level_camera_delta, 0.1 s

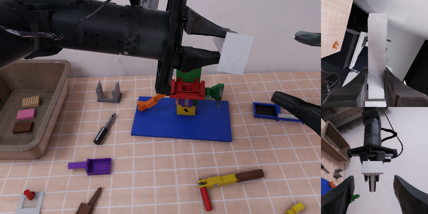R 131 171 206, -82 4 57, 19 -93 33, 56. L 77 195 288, 98 21 5, 18 -92 34, 22. Camera 543, -2 73 68, 100 3 0

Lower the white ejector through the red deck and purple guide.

R500500500500500500499 L500496497501501499489
